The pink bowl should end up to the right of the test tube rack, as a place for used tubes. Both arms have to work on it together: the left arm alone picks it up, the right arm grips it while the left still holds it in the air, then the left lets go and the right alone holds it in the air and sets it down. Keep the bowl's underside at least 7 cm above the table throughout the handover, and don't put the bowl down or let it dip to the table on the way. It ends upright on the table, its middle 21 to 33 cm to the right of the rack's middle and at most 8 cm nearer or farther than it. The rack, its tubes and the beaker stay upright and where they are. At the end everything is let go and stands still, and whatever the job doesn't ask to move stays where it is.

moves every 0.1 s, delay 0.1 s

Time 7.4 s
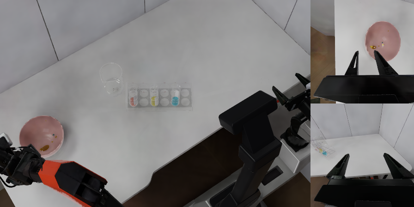C562 R608814439447504585585506552095 L396827378475574562579478558038

L493529524
L494530524
L495528522498502499500
L496524518
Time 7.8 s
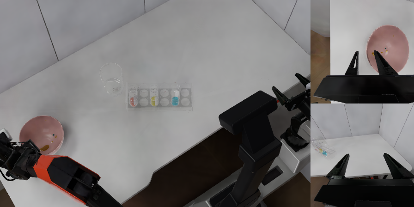C562 R608814439447504585585506552095 L392835386475574562579478558038

L497521516
L499514510499500499462
L500507505499500500462
L500502503500500500477
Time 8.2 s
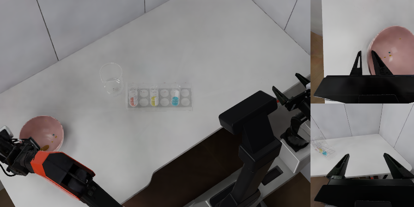C562 R608814439447504585585506552095 L391841390477575562579478557015

L500500502500500501494
L500500502500500501494
L501499502500501501494
L502488502
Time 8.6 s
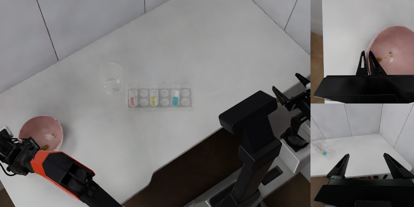C562 R608814439447504585585506552095 L391842390476575561579478558007

L502477502
L505466504
L507457506
L509455506
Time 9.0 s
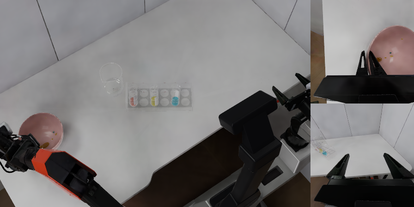C562 R608814439447504585585506552095 L392836391478576561579477558007

L514456509502500502494
L520459510
L524460512
L516471509501501503494
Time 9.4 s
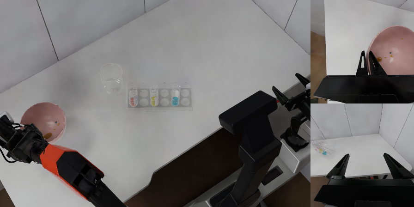C562 R608814439447504585585506552095 L397823394477576561578477558007

R496490500494498500500 L519473510502501503494
R492480500488495500500 L525475511
R484472505486494500492 L530475513
R478471509485493499492 L529476513
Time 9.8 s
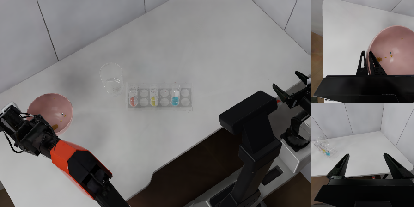C562 R607811439446510584584510553095 L403816397476576560578478559007

R481477510487496498495 L523480510
R477479511488495498495 L525483511
R476480514488496498495 L528484512
R481486511492497498500 L524486510
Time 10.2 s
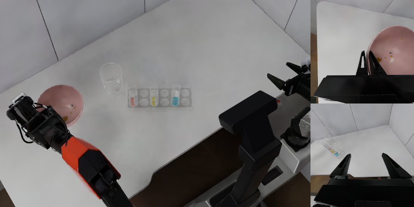C562 R597800443439527575580519558084 L412810402476575561578478559007

R480488512493498498495 L526486510
R476486511492498498500 L529487512
R466485512491495497493 L536487515
R466487512491496497495 L538486516
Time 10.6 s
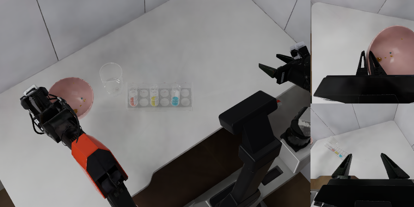C562 R589794447438536570578523557078 L421806407475575561578478559007

R467489513492498496493 L539488516
R466489512492497496500 L538489516
R465490510493497496494 L539490515
R465491510493498497500 L539491515
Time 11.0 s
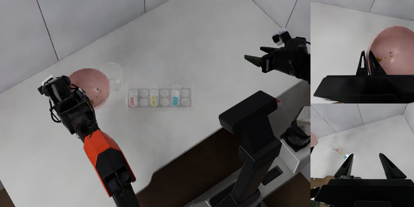C562 R576790451438547563578525557070 L433804414475575561578478559007

R464493508493498497493 L539492516
R463493508494498496495 L539494516
R463494507495498496493 L538494516
R462495506494498496495 L538494516
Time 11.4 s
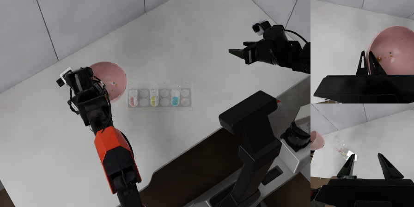C562 R562786454439555557578527557062 L446803419475576560578478559007

R463497504494498496493 L538496517
R462497504495498496495 L538498517
R462498502495498496493 L538500517
R461499501496499496495 L538501517
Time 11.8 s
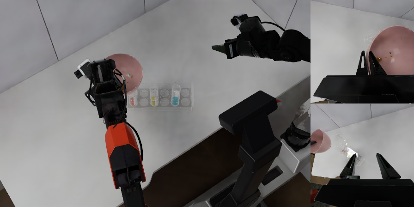C562 R548785455441562552578527557053 L459801425475575562578478559007

R462501499496499495493 L538501518
R461502497496498495500 L538502518
R475501498497499498500 L525502512
R478502497498499498500 L523503510
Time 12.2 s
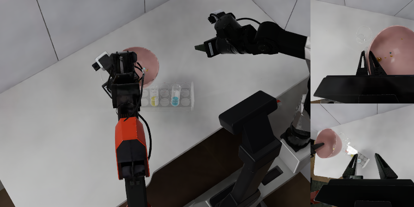C562 R535785454444568547578525557046 L471801432476575562578478558007

R480501495498499497500 L521501510
R476500495498499498500 L523500510
R485504498 L516501507
R488503498499500498492 L512502506
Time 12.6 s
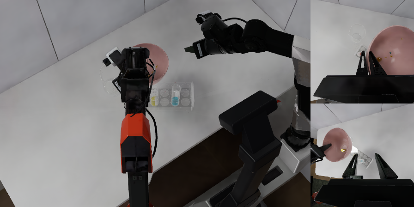C562 R527785452445571545579525557046 L478801435476575562579478558007

R489501497499500498492 L510501505
R487501496499499499495 L511500506
R490503497 L510500505
R492503498499500499500 L509500504
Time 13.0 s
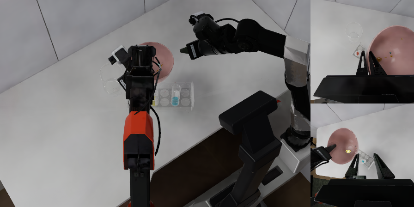C562 R524786451446572544579524557038 L481801437476575562579478558007

R492501498 L508501504
R491501498499500498500 L508500504
R492503497 L507500504
R494502499 L505500502
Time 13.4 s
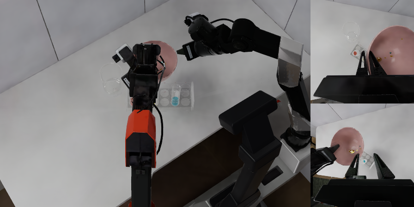C562 R521786450448574543579523557038 L484801438476575562579478557007

R498501499 L502500501
hold
L500498500
hold
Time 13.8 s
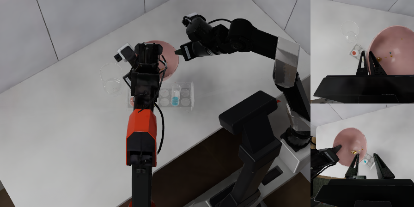C562 R520786450448574542579523557038 L485802439476575561579478557007

L500498500
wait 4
R496507505
R492514510
R489520514501500499500
R489521514
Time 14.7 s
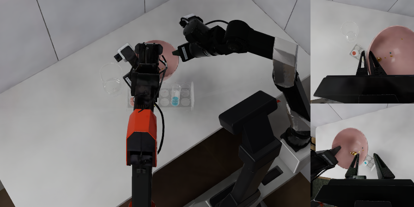C562 R517789451448574543579523557038 L485801439476575562579478557007

R491517511
R493514509
R494510508
R495510507
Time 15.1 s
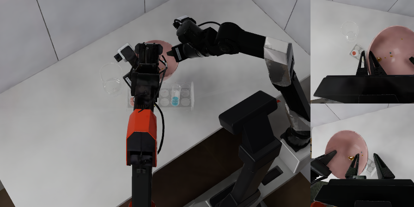C562 R514795455448574544579522557038 L485801439476575562579478557007

R495509506
R496507505
R496507505
R496506505
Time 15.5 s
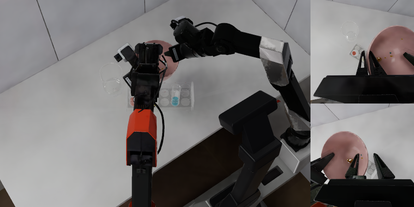C562 R512798457449574544579522557038 L485801439476575562579478557007

R497507505
R497505504
R499503502500499500463
R499501501501499500463
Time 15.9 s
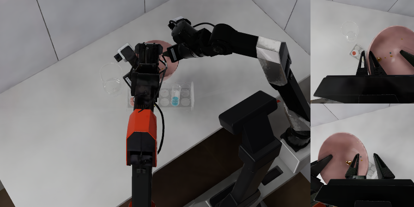C562 R511800458449574544579522557031 L485801439476575562579478557007

R500499501500500500477
R501499501500500500493
R500498500500499501493
R500498500500499501493
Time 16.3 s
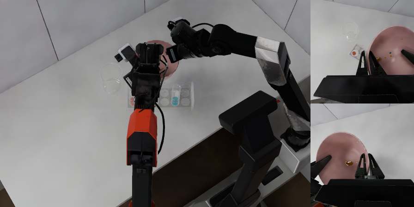C562 R510801458449574544580521557008 L485802439475575561579479558007

R500498500
R500497500
R500497500
R500498500
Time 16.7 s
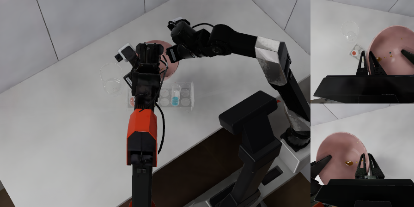C562 R510801458449574544579521557008 L485802439475575561579479558007

hold
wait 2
L499500500500500500531
L499500500500500500531
L498500500500499501522
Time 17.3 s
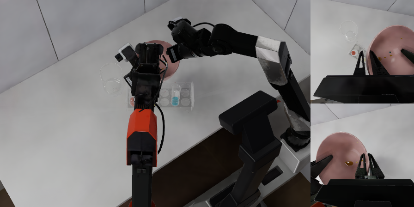C562 R511801458448574543579522558008 L486802439477575562579478557023

R500502500 L499499500500500501505
R500503500
R500503501
R500502501
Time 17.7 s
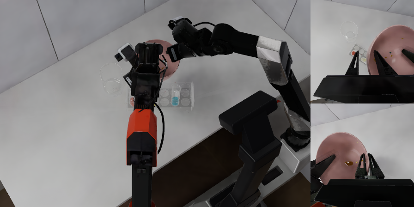C562 R511800458448574543578522558008 L486801439477575562579478557036

L502494494
L504487488
L507476481
L510468477
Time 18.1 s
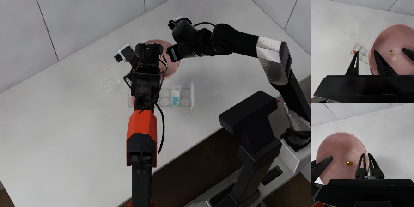C562 R511800458448574543579522558008 L486799436476576561579479558036

L509471480
R510500504 L506473477
R520500509 L503475473
R530500514 L496477470
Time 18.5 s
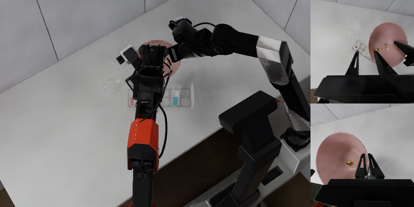C562 R512801459449574543579521558008 L488790428476576561579479557036

R534497516 L490481471
R536498516 L483488470
R536500516500501500493 L479491471
R535502516 L478492472
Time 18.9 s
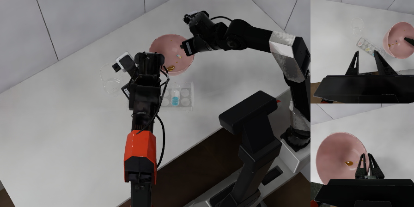C562 R524802466449574543579521558008 L485786419476576561580480557036

R534502516 L480492475
R535503516 L488492484
R535504516499501500493 L494494492
R534506516 L499497497
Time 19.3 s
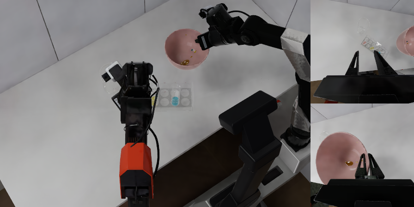C562 R537803472449575543579521557008 L479784411476575562579479557036

R533507516
R534509515
R534510515
R532513515
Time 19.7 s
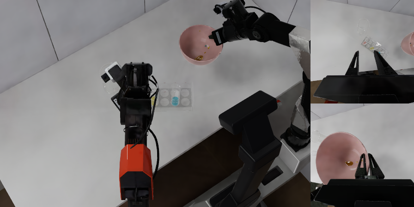C562 R549807479449575543579521557008 L479784411476575562579479557036

R531515514
R530520513
R529522512
R525526510499500500493
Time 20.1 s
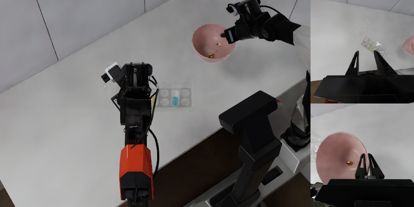C562 R560813485449575543579521557008 L479784411476575562579479557036

R522528509
R517533507
R513537505
R507525501
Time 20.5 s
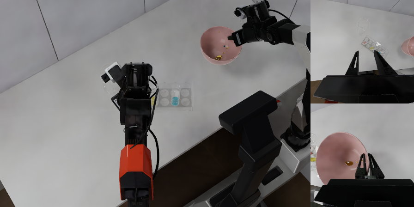C562 R567822489449574544579521557008 L479784411476575562579479557036

R504521499
R500519500
R501522499
R501519498
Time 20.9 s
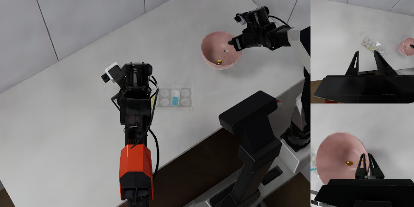C562 R568832490449574543580521557008 L479784411476575562579479557036

R501514498
R500511499
R500510499
R500510498
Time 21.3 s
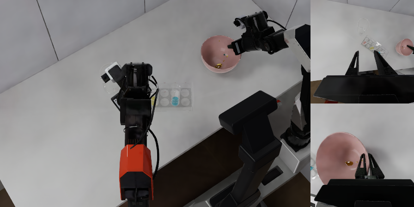C562 R569837490449575543580521557008 L479784411476575562579479557036

R500510498
R499509499
R500509499
R500507499
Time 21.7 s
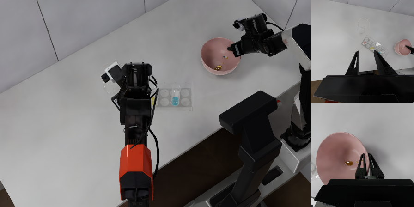C562 R569840490449575543580521557008 L479784411476575562579479557036

R500504498
R499502498
hold
hold
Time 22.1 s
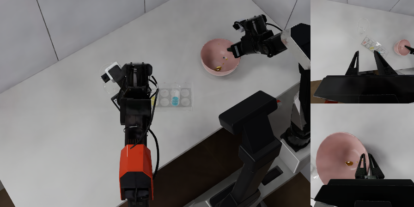C562 R569841490449575543580521557008 L479784411476575562579479557036

R500501499499500499531
R500501499499500499531
R500501499499500500523
R500501499500500500505
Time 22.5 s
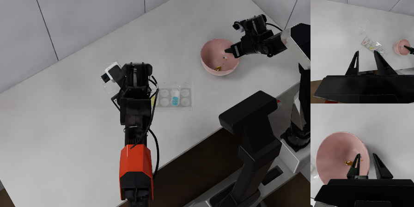C562 R569841490450575543580521556035 L479784411476575562579479557036

hold
hold
hold
R504494496
R508488493
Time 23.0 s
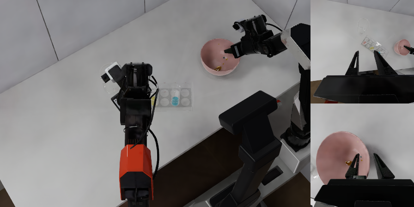C562 R569842489450575542580521556037 L479784411476575562579479557036

R514476488
R519468484
R522462482
R523460482
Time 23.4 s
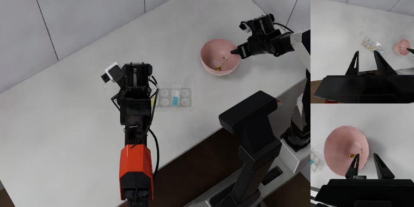C562 R575834484450577541580522556037 L479784411476575562579479557036

R520464485
R517470487
R510482493
R504492498
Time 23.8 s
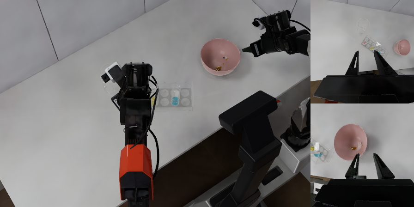C562 R582823478450576542580522556037 L479784411476575562579479557036

R501497501
hold
hold
hold
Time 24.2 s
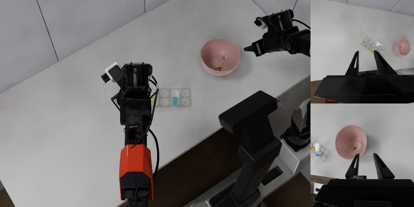C562 R583821478450575542580521556037 L479784411476575562579479557036

hold
hold
hold
hold
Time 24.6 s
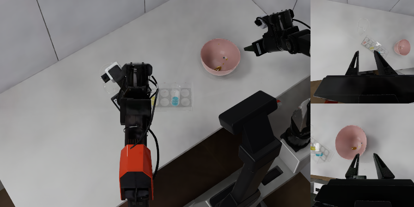C562 R583821478450575543580521556037 L479784411476575562579479557036

hold
hold
hold
hold
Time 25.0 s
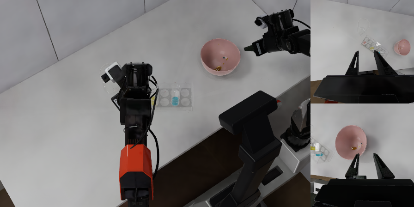C562 R583821478450575543580521557037 L479784411476575562579479557036

hold
hold
hold
hold
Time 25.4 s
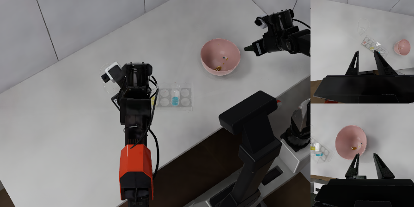C562 R583821478450575543580521557037 L479784411476575562579479557036

done
